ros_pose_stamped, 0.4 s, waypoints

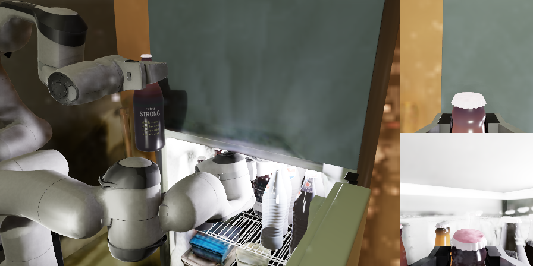R 777 -138 261, 99 7 7, 7 -100 1, 32. L 353 -127 594, 82 57 8, 57 -82 0, 29. Camera 84 -994 684, 43 85 -31, 89 -45 0
right_pose: {position: {x: 0.7770, y: -0.1379, z: 0.2606}, orientation: {x: -0.680, y: -0.027, z: -0.732, w: 0.025}}
right_gripper: {position: 0.0322}
left_pose: {position: {x: 0.3525, y: -0.1270, z: 0.5944}, orientation: {x: -0.645, y: -0.203, z: -0.703, w: 0.220}}
left_gripper: {position: 0.0289}

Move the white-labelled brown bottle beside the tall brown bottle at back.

right_pose: {position: {x: 0.7801, y: -0.1347, z: 0.2611}, orientation: {x: -0.680, y: -0.030, z: -0.732, w: 0.027}}
right_gripper: {position: 0.0000}
left_pose: {position: {x: 0.3526, y: -0.1272, z: 0.5945}, orientation: {x: -0.645, y: -0.202, z: -0.703, w: 0.220}}
left_gripper: {position: 0.0000}
